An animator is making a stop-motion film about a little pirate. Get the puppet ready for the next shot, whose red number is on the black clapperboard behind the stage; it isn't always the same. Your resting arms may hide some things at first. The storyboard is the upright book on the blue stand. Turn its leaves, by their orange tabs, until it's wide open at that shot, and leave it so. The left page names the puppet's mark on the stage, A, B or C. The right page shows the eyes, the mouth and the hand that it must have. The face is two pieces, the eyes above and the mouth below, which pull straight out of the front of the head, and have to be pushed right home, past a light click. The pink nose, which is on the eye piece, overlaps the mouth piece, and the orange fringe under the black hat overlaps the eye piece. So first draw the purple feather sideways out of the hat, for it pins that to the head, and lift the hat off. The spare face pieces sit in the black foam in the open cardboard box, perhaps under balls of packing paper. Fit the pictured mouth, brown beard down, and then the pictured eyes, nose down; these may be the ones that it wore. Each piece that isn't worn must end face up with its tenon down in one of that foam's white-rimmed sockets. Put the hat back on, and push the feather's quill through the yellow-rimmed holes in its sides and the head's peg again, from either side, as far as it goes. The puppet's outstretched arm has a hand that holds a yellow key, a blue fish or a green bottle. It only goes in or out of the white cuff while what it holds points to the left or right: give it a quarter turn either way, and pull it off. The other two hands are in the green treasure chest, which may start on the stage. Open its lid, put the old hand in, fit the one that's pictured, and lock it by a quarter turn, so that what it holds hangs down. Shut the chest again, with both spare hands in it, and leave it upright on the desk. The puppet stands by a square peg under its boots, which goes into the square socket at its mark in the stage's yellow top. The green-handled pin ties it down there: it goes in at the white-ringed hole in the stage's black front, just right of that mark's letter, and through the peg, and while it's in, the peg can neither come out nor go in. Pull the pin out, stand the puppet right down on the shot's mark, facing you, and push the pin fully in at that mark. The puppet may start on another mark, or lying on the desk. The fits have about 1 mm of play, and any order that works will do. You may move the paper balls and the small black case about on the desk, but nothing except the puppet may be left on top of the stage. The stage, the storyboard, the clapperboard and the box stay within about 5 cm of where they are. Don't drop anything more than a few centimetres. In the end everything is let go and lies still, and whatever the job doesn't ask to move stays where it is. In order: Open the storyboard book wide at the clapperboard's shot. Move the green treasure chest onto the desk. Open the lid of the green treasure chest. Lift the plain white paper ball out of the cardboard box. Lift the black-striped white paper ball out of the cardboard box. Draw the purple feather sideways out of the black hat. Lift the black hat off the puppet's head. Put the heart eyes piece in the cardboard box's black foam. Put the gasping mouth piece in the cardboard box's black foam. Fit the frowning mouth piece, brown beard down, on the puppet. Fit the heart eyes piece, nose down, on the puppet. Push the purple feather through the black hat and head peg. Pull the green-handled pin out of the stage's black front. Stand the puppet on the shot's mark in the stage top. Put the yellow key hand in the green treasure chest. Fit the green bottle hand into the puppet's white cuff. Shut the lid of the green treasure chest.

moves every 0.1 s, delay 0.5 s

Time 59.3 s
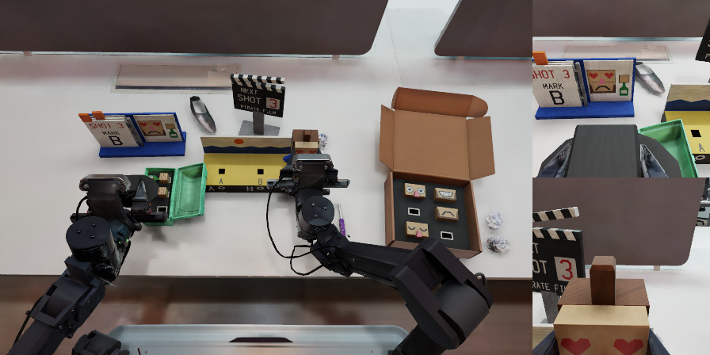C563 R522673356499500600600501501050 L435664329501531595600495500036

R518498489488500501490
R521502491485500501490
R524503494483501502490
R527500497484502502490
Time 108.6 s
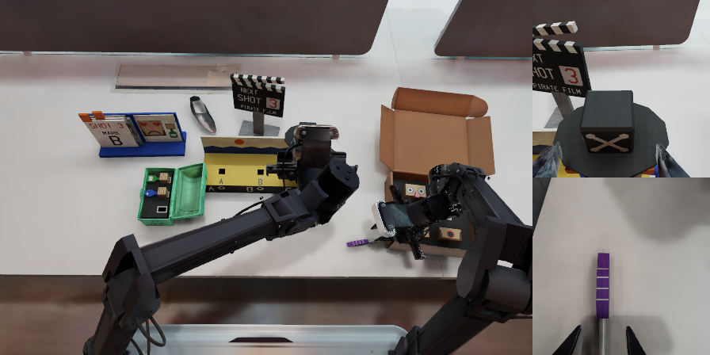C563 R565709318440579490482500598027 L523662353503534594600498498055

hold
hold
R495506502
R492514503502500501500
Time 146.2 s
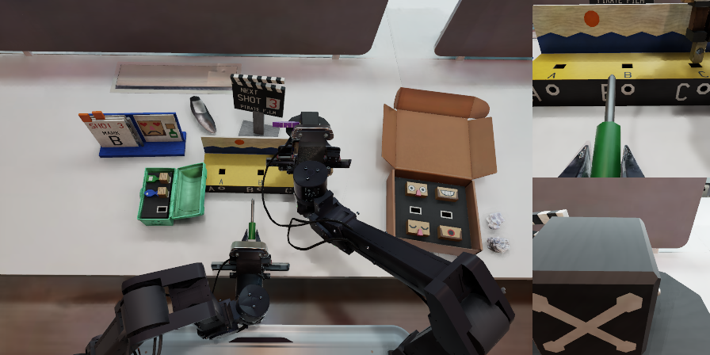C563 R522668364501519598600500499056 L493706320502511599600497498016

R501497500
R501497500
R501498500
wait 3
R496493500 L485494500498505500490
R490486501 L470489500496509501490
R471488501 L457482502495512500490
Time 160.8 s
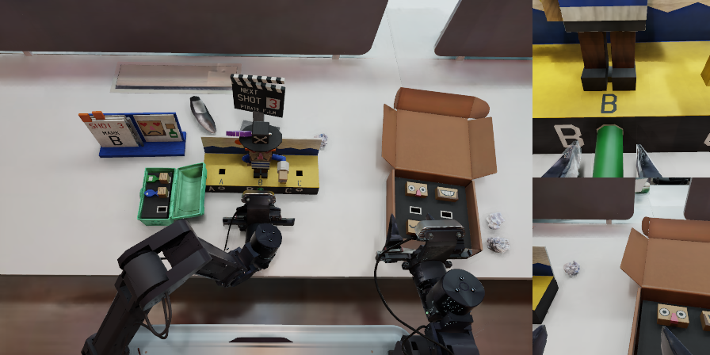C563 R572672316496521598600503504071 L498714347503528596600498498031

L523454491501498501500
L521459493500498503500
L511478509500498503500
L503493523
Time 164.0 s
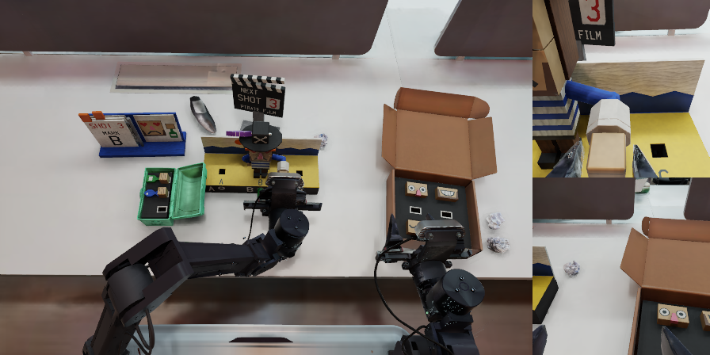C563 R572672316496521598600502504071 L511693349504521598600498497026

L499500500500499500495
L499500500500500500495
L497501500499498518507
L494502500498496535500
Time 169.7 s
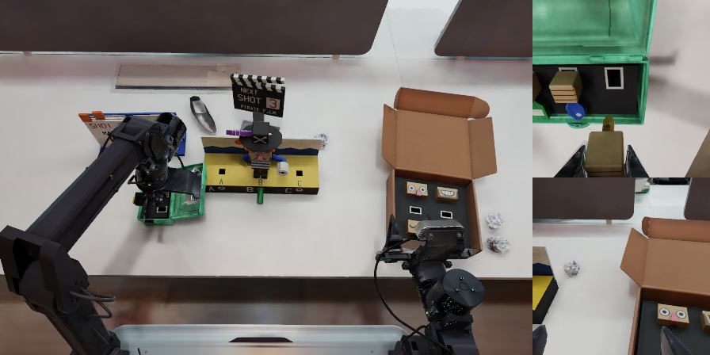C563 R572672316496521598600502504071 L436692332476597502503503400020

L501501496
L501501497
L500501498
hold
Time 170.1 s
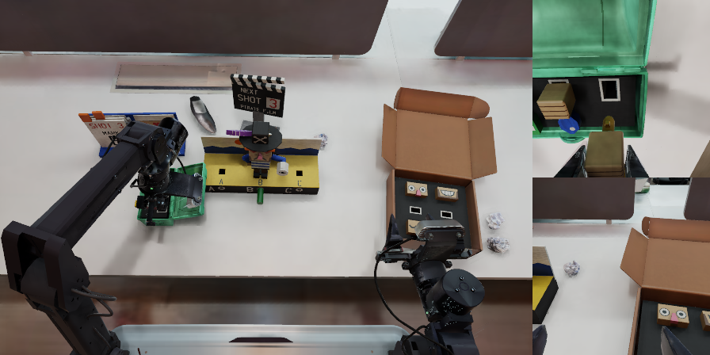C563 R572672316496521598600502504071 L436695332476597501502502400020

hold
hold
L501507503
L502514506501499501500
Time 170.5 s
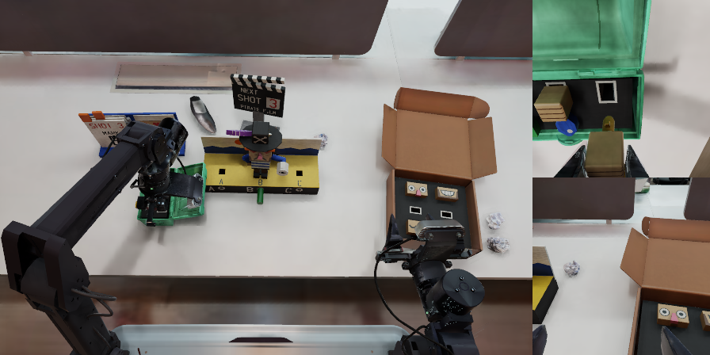C563 R572672316496521598600502504071 L436695331477597500502501400020

L503517506
L502515505501498501500
L501513503
L500512502
L500512500
L499512499500500501500
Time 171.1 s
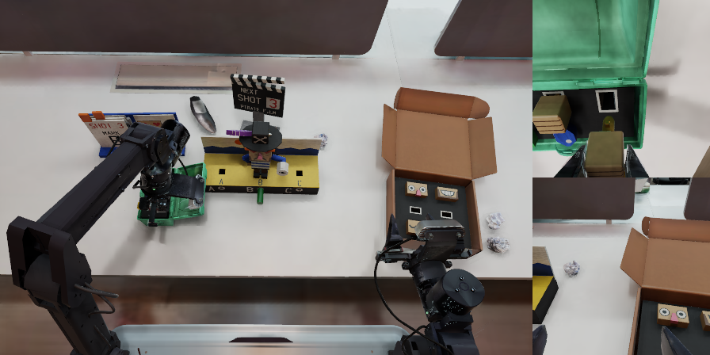C563 R572672316496521598600502504071 L436697332476597499502500400020

L500507500
L500503501
hold
hold
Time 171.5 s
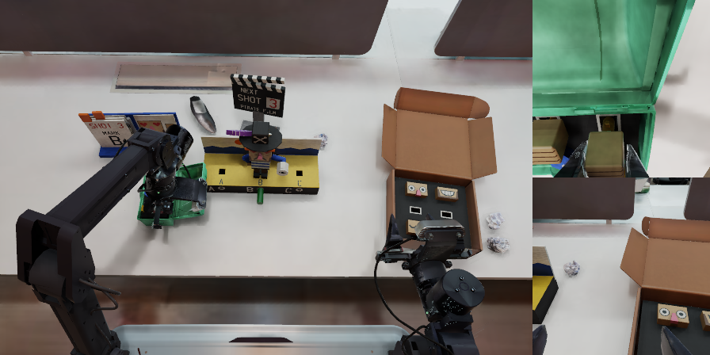C563 R572672316496521598600502504071 L437703332476597499503499400020

L500501500501499500514
L500500500501499500514
L500500500501500500509
hold
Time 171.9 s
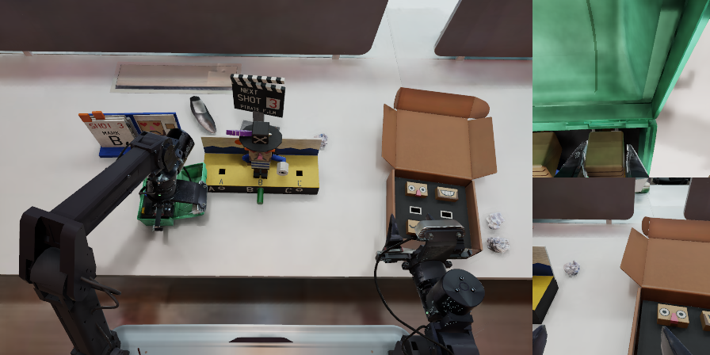C563 R572672316496521598600502504071 L437705332475597498503499400020

hold
hold
L500486501
L500473502
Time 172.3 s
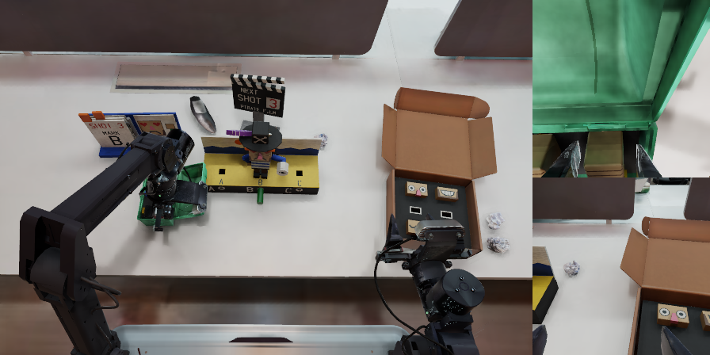C563 R572672316496521598600502504071 L437706332475597498503499400032

L500461515
L499458526
L497481539
L496504544496500502500
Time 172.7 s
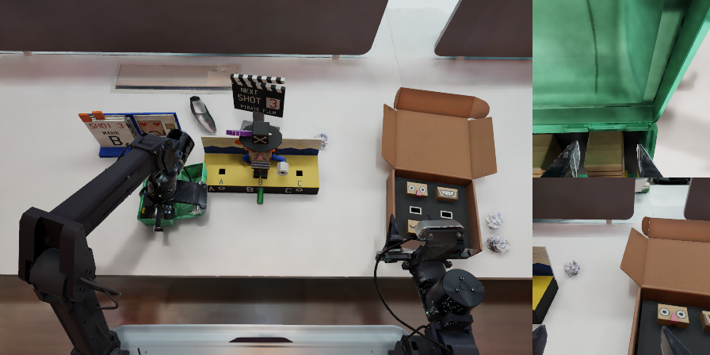C563 R572672316496521598600502504071 L437706332476597499503500400032

L497522531496500501500
L498527515
L499516505
L500508504
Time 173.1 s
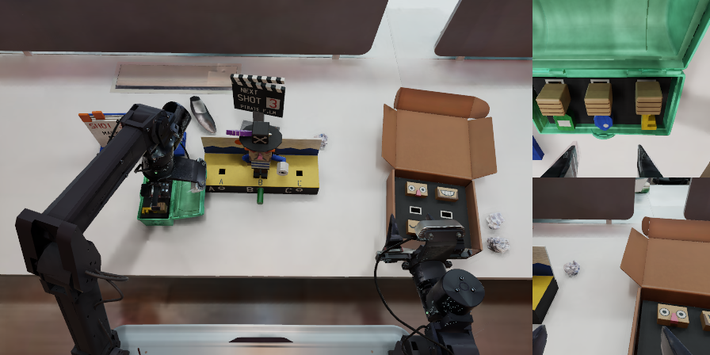C563 R572672316496521598600502504071 L437691342477597502504503400032

L500503501
L500502500
L500502500
L500502500
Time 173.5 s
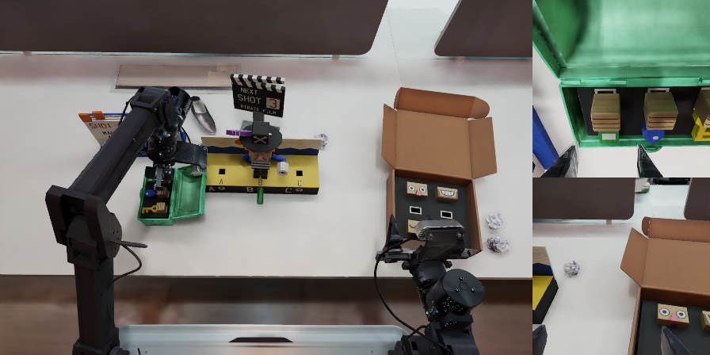C563 R572672316496521598600502504071 L436697351475597498504500400032

L500502500
hold
hold
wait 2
L500507502501501501500
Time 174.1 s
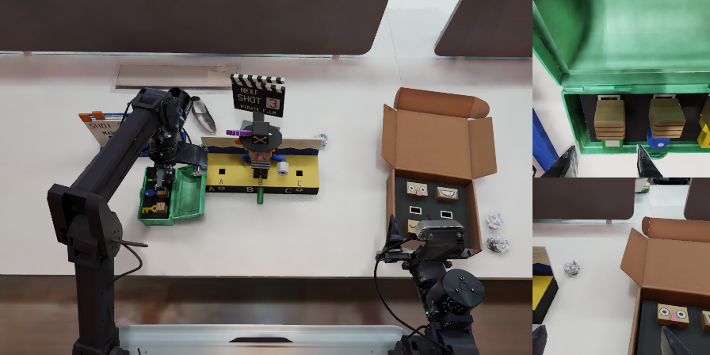C563 R572672316496521598600502504071 L436699352475597499504500400032

L501514504503501501500
L500517501502501502500
L500514499501501502500
L500505499
hold
L500496501501501500494
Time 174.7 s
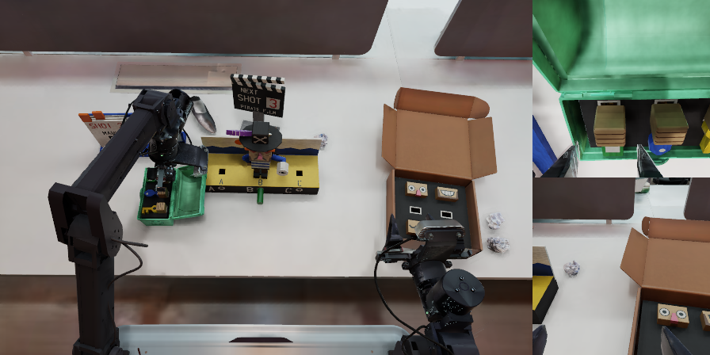C563 R572672316496521598600502504071 L436701352475597498504499400032

L499496500501501501494
L499496500501500501488
L499497500501500500488
L500498500501500500488
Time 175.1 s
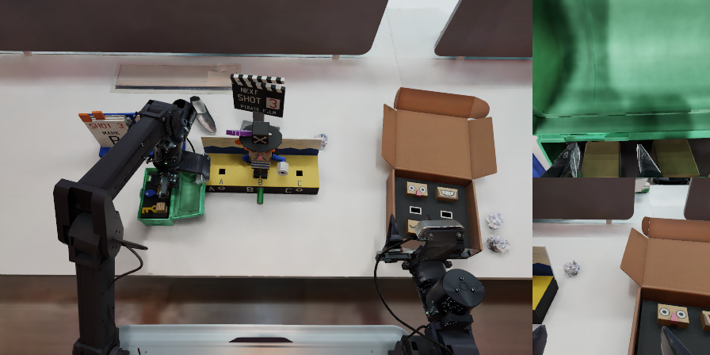C563 R572672316496521598600502504071 L437707352475597498503499400032

L500499499500500500489
L500500499500500500494
L500500499500500500494
L500500499500500500494
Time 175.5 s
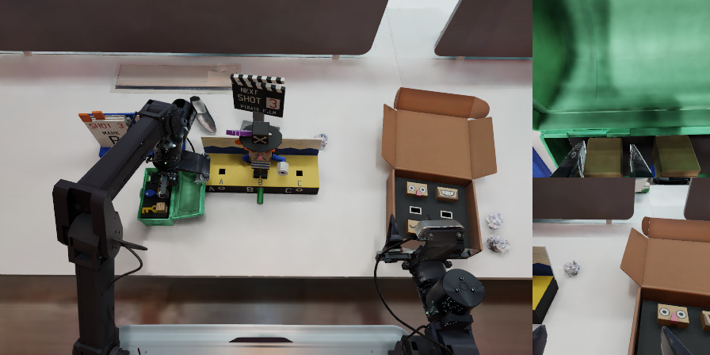C563 R572672316496521598600502504071 L436706352474597499502500400022

L500500499499500500504
hold
hold
hold
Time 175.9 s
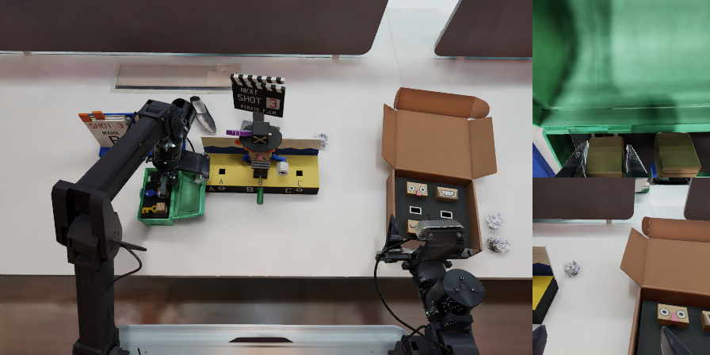C563 R572672316496521598600502504071 L436706352474597500502500400020

hold
L500491499
L499482497499500501500
L503474496502500501500
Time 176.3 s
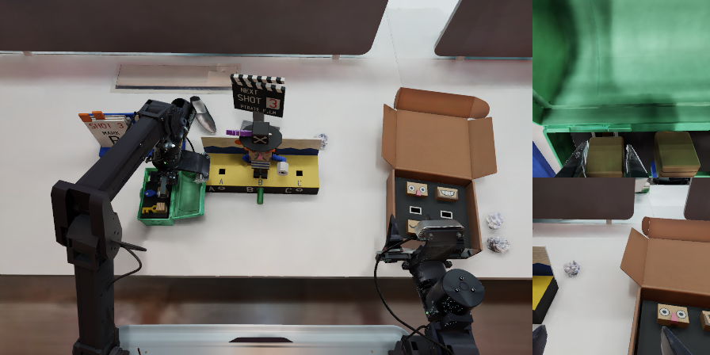C563 R572672316496521598600502504071 L436706352474597500502500400020

L508471496505500500500
L526471488516499499500
L540474479525499499500
L552479479532499499500
L554484485535498498500
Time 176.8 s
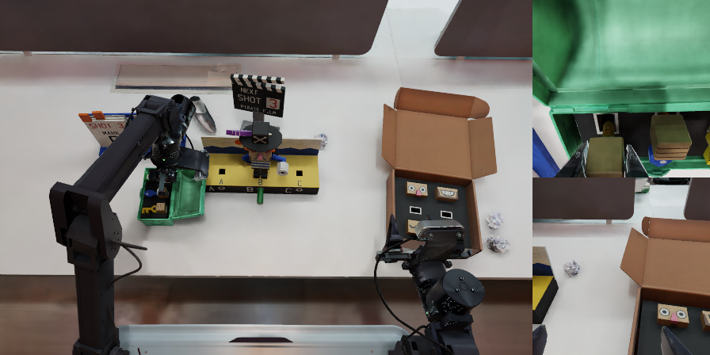C563 R572672316496521598600502504071 L436702351474596499502499400020

L552487491536496497500
L552488493537496497500
L552490495537496497500
L552491495537496496500
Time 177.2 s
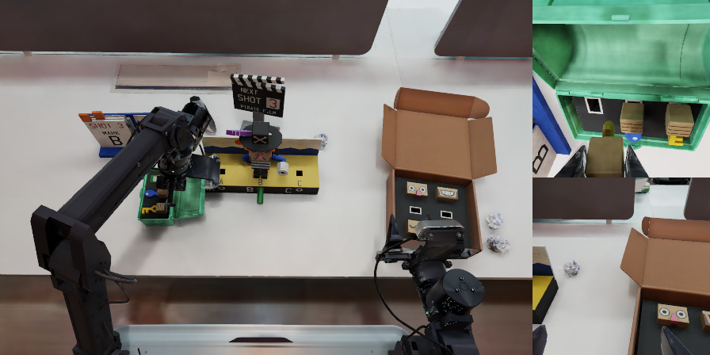C563 R572672316496521598600502504071 L447691344472594518499519402020

L552492498537496496500
L552495499537496496500
L551498501537496496500
L551498502538496496500
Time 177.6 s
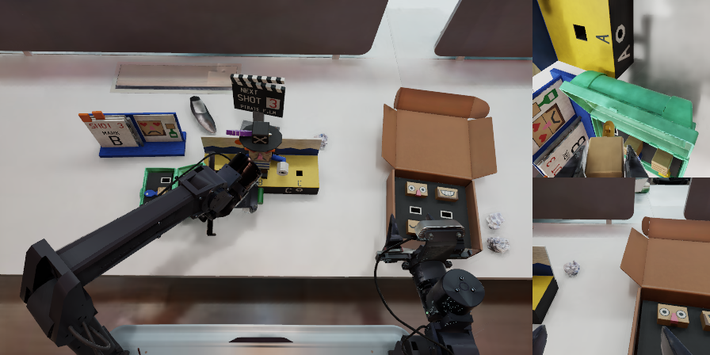C563 R572672316496521598600502504071 L468688337473579555497557418020

L537497504530496495500
L522494505521496495500
L514494506516497495500
L514498504513497497500
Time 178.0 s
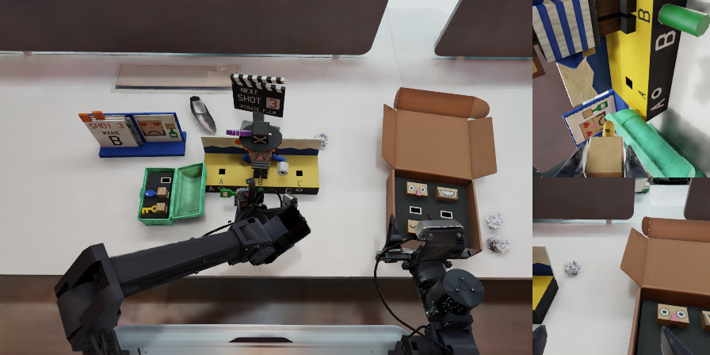C563 R572672316496521598600502504071 L488688334474548583497586449020

L516501503512498498500
L516501502511499498500
L511498507510499496500
L507495510509500496500
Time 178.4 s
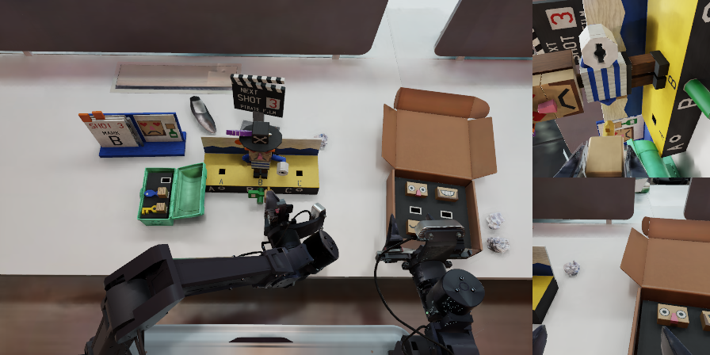C563 R572672316496521598600502504071 L501689335474523594499597477020

L505496512507499498500
L503498513506499499500
L502497509504500499500
L501496504503501499500
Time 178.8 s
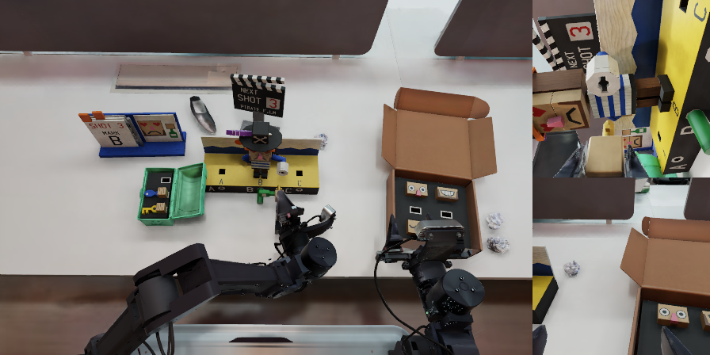C563 R572672316496521598600502504071 L508691337473508596499600492020

L501496501502501498500
L501497500502501497500
L501498500502501497500
L501498501502501497500
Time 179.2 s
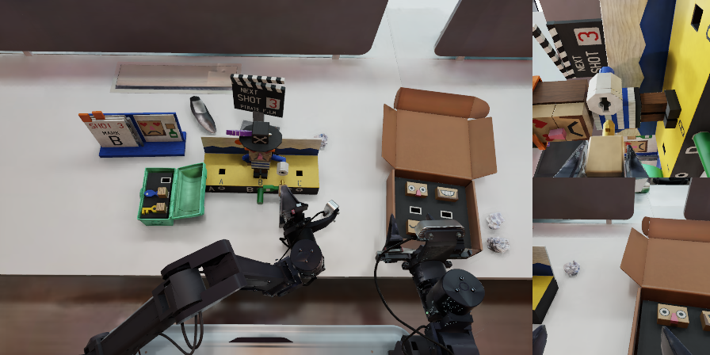C563 R572672316496521598600502504071 L509692341471501596499600498020

hold
hold
hold
hold
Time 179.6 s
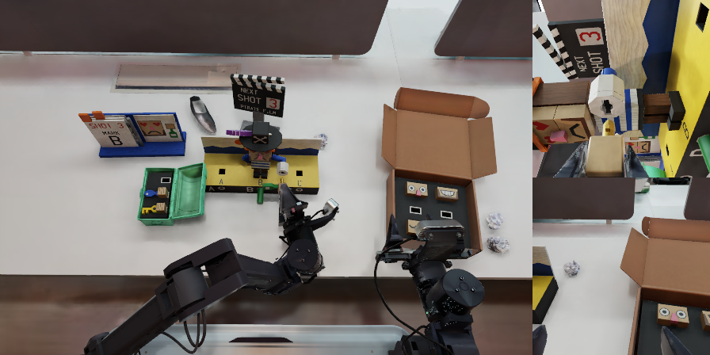C563 R572672316496521598600502504071 L509692342471500596498600499020

hold
L500502504499504501508
L500504507498508501500
L499502509498506500500
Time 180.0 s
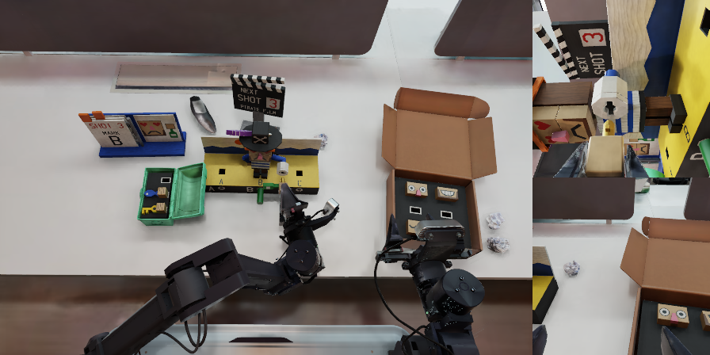C563 R572672316496521598600502504071 L509691342472500596500600500020

L498497509500502497500
L498497509
L499496508
L499497506
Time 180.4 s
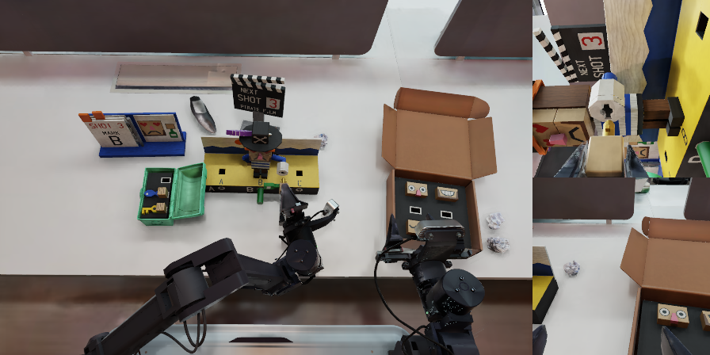C563 R572672316496521598600502504071 L510692342474500597500600500020

L498499503
L498499502
L498498502
L498498502
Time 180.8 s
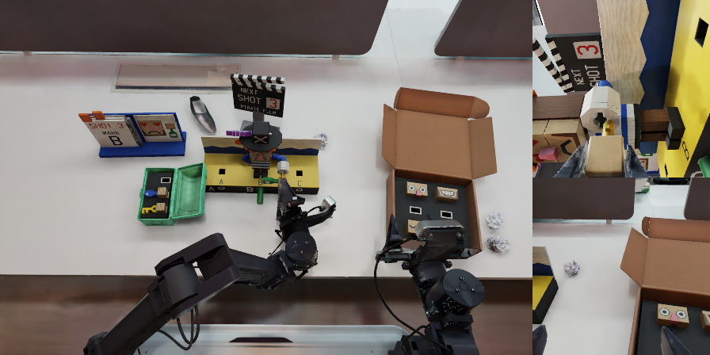C563 R572672316496521598600502504071 L509692346479501598500600499020

L498499502
L498499502
L498499502
L499499502
L499499502
L499499502
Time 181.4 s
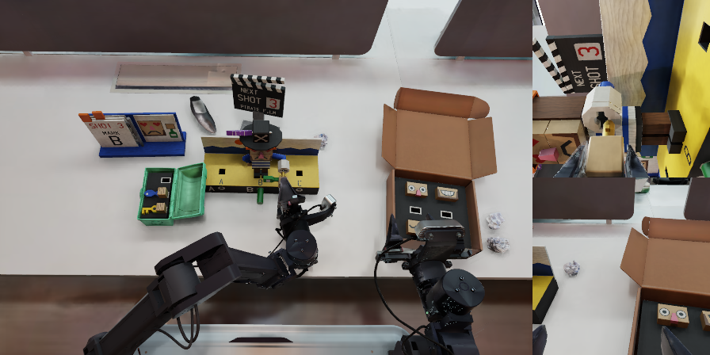C563 R572672316496521598600502504071 L510692346479501598501600499020

L499499502
L499499501
L499499501
L499499501
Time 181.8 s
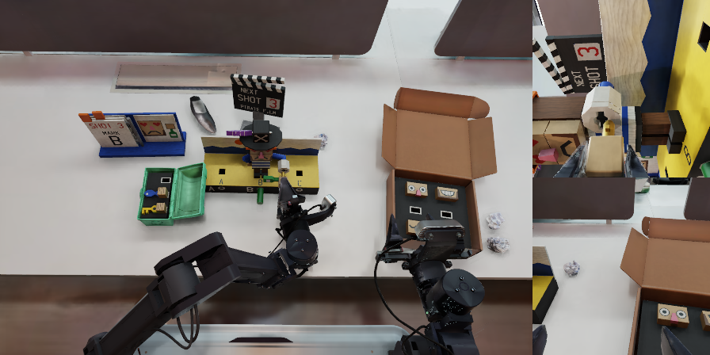C563 R572672316496521598600502504071 L510692346479501598500600499020

L498499495500497499500
L498498489500496498500
L499498484500496499500
L504499480
L506500483
L505502488
L502503492
L502503492
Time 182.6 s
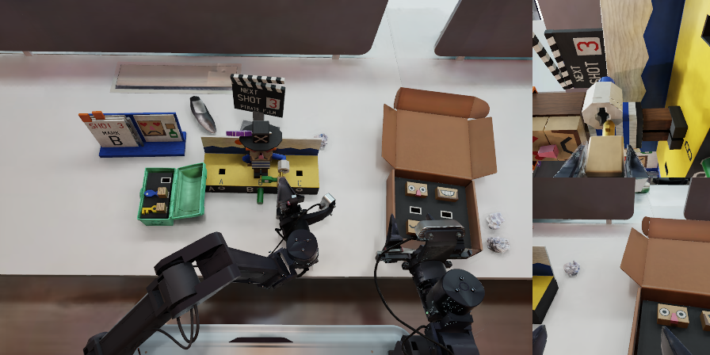C563 R572672316496521598600502504071 L509692346477501597501600499020

L502503492
L502503493
L503503494
L502502496
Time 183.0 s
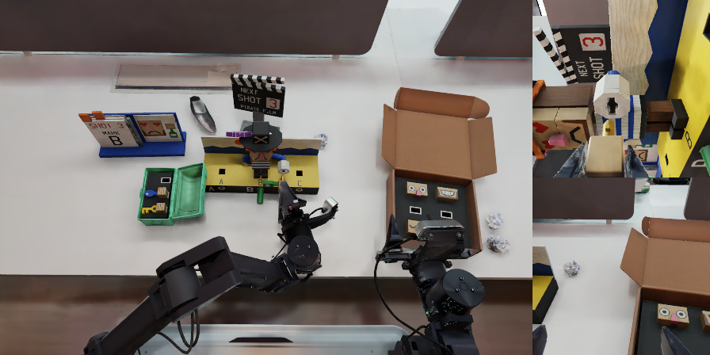C563 R572672316496521598600502504071 L509691343475501597502600500020

L501502498
L500502499
hold
hold
hold
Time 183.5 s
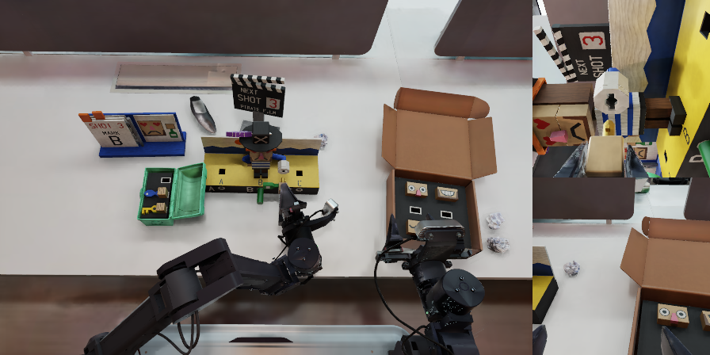C563 R572672316496521598600502504071 L509691342475501597502600500020

L501501505
L503500509
L503500511
L502500511
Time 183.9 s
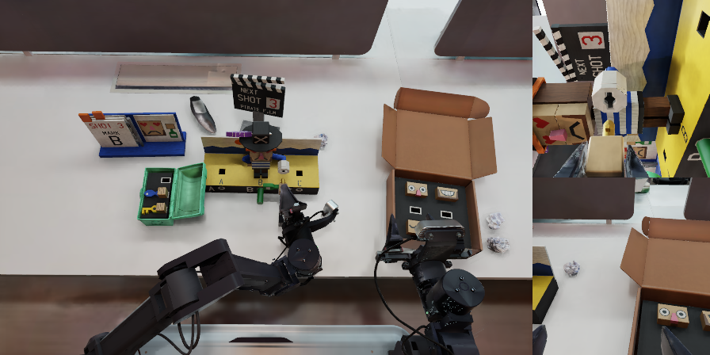C563 R572672316496521598600502504071 L509691341475501597502600499020

L502500510
L502500510
L502499510501500499500
L501499510
L501499507
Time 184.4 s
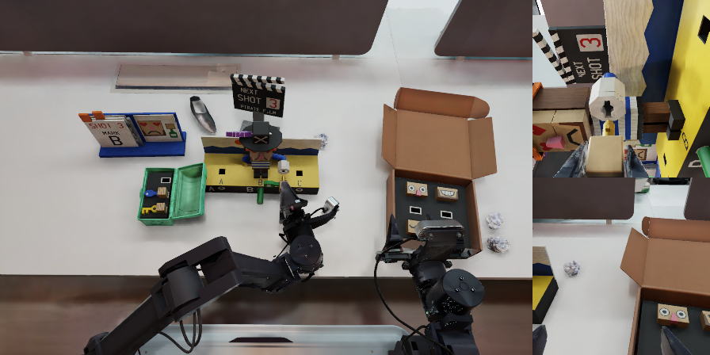C563 R572672316496521598600502504071 L510692344474501597501600499020

L500499505
L500500504
L500501503
L500500503
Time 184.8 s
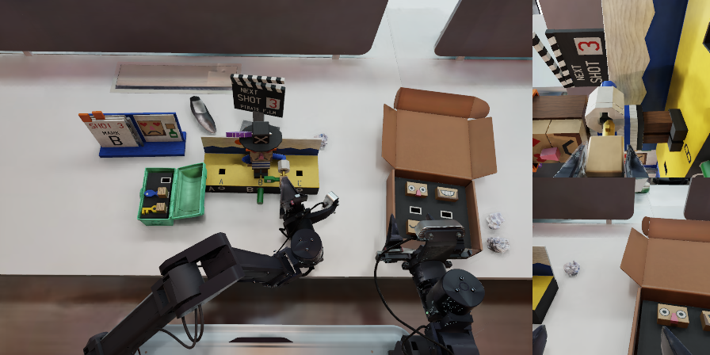C563 R572672316496521598600502504071 L510692346474501596502600500020

L500501503
L500501502
hold
hold
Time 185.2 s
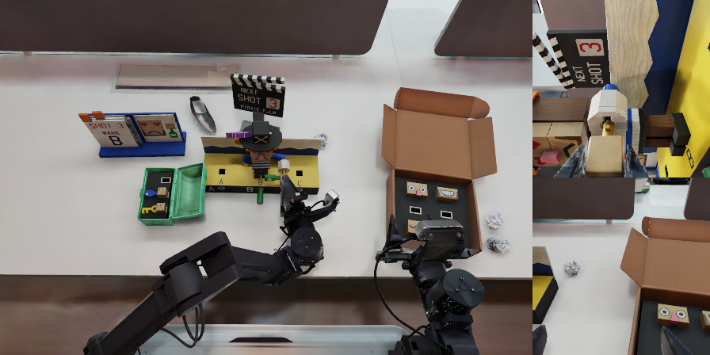C563 R572672316496521598600502504071 L510691347474501597503600500020

hold
L500501502
L500501505500501501500
L499500507
L499500507500502500500
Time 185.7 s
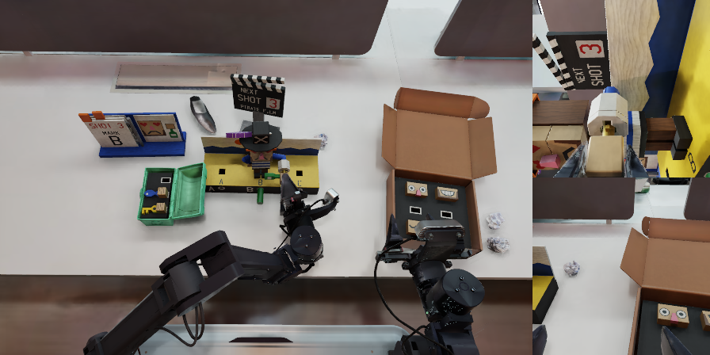C563 R572672316496521598600502504071 L510691348474500597503600500020

L499500504
L499500502
L499501502
L499500502
L499500502
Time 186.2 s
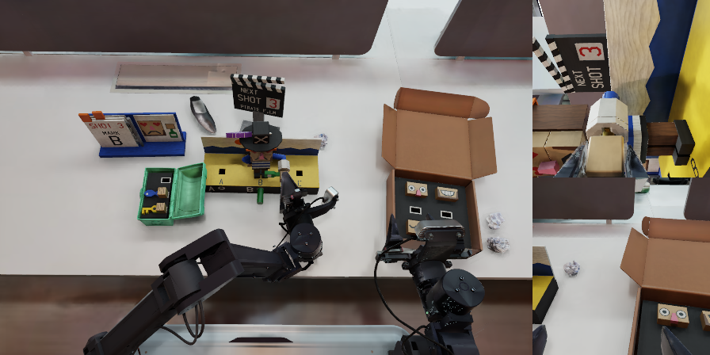C563 R572672316496521598600502504071 L510691350475500597502600500020

L499501502
L499501502
L499500502
L500500502
hold
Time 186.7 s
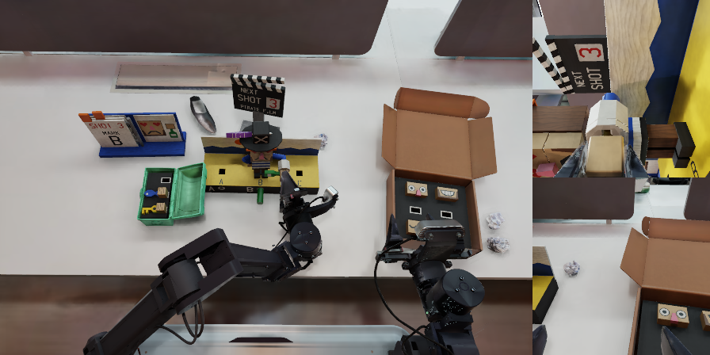C563 R572672316496521598600502504071 L510691350476500597503600500020

hold
hold
L500502499499499490500
L500504499498500480500
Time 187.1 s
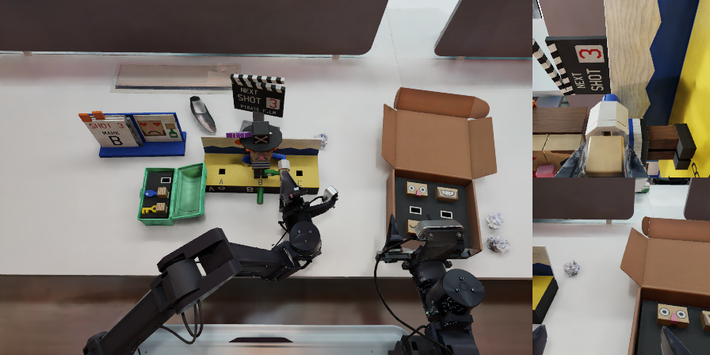C563 R572672316496521598600502504071 L510691350476500597502600500020

L500504499497500471500
L501504498498501467500
L500505498498500469500
L501505498498500472500
L502505498498501475500
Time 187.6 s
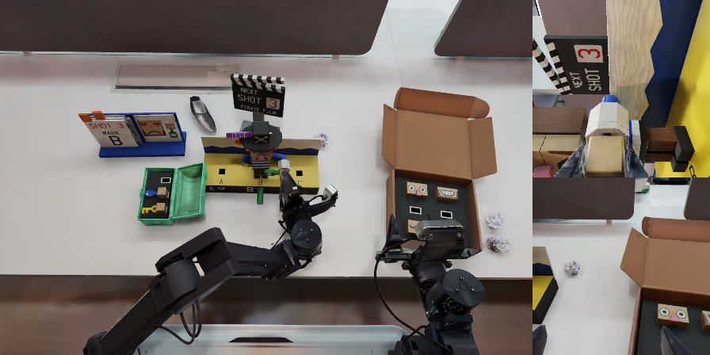C563 R572672316496521598600502504071 L510691351476503597509600500020

L502505498498501476500
L503505498498501467500
L504504498498502457500
L505503498498502451500
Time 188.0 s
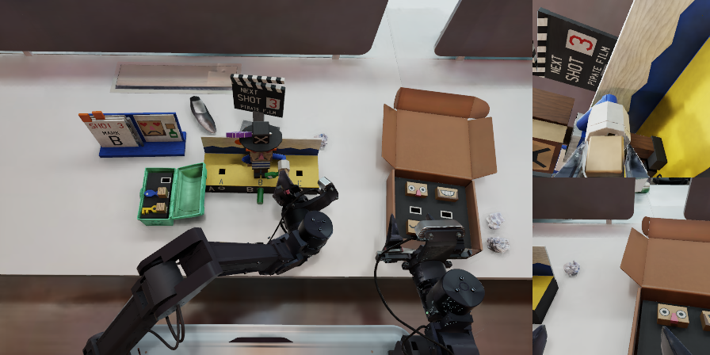C563 R572672316496521598600502504071 L510692350479513597545589498020

L505501498498502449500
L504502497498501453500
L502502497498499457500
L501502497498499474500
